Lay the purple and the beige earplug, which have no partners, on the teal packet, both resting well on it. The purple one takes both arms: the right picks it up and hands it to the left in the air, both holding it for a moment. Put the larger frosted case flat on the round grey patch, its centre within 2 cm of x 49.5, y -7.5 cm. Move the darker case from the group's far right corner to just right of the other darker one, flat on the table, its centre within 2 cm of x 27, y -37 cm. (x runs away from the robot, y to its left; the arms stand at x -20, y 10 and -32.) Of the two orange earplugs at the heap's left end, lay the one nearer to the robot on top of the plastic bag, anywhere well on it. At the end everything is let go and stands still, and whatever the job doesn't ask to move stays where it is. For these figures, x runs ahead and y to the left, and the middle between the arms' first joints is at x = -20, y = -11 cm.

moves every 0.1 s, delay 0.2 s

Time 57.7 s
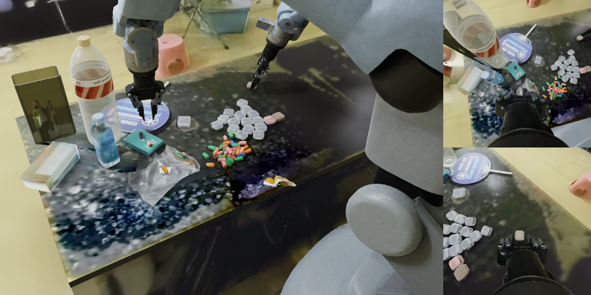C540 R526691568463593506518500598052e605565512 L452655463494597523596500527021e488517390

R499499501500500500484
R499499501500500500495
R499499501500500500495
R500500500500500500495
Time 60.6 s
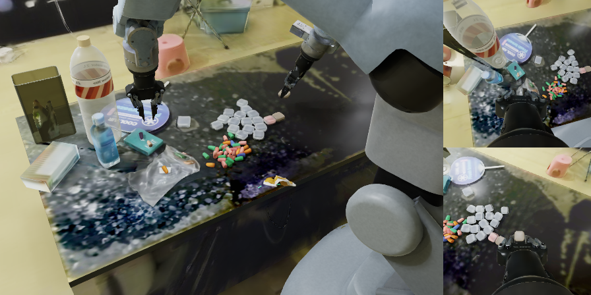C540 R551682536468593520552499585035e639547517 L452655463494597523596500527021e488517390

R521511465498510500500
R510505477499505501500
R503512487
R502522495
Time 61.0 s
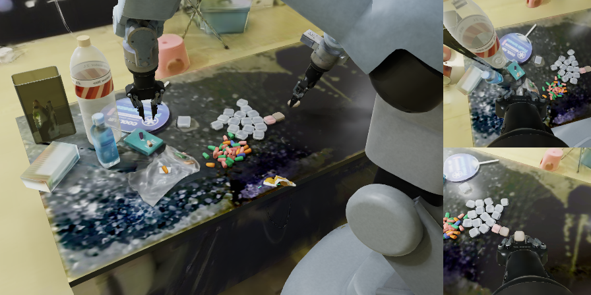C540 R558685526471593523561500579035e644551517 L452655463494597523596500527021e488517390

R503521496
R503513500
R500504502500500500514e502506500
R499501501500500500512e503505500
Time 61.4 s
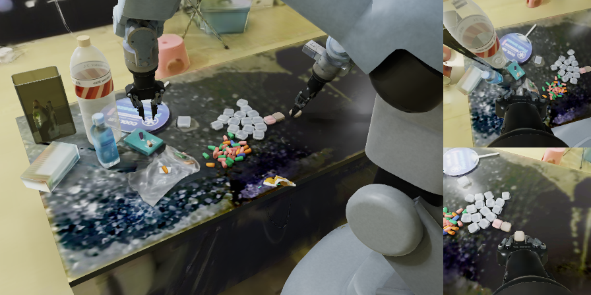C540 R559691523470593523561501579035e643554517 L452655463494597523596500527021e488517390

R499499502500500500509
R499499502
R499498502
R499498501
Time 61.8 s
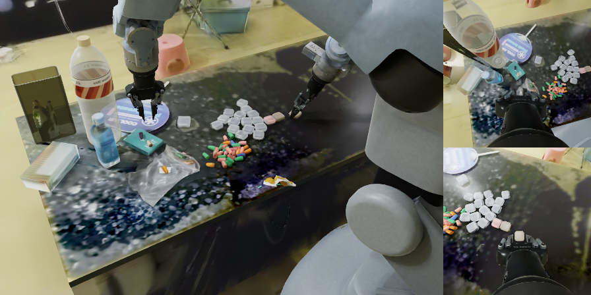C540 R560692524470593522561500579046e643555517 L452655463494597523596500527021e488517390

R498498501
R498492501
R498485501
R498465500
R498448500
R495447500e532486493
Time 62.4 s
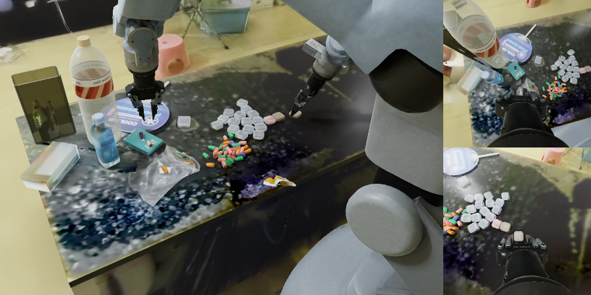C540 R560688524471593523561500579046e646553516 L452655463494597523596500527021e488517390

R494455499e527494493
R496476498
R496490499
R500499499
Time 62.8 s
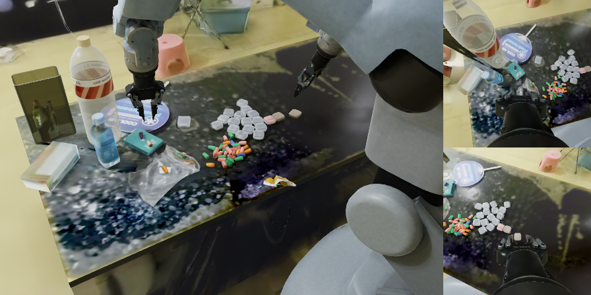C540 R560671524471593523561500579046e656548514 L452655463494597523596500527021e488517390

hold
hold
hold
hold
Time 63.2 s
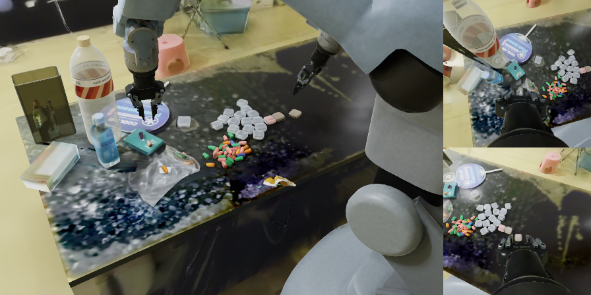C540 R559670524470593523561500579046e656548514 L452655463494597523596500527021e488517390

hold
hold
hold
hold
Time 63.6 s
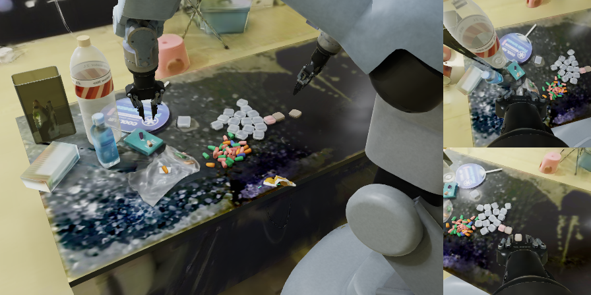C540 R560670524470593523561500579046e656548514 L452655463494597523596500527021e488517390

hold
hold
hold
hold
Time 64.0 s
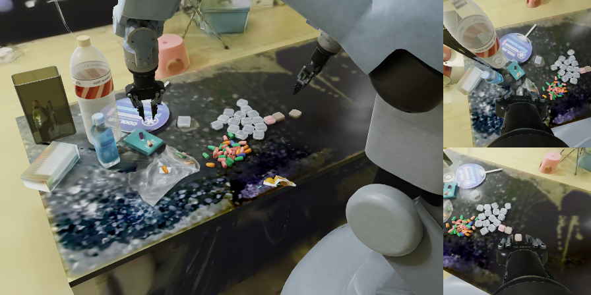C540 R560670524470593523561500579046e656548514 L452655463494597523596500527021e488517390

done
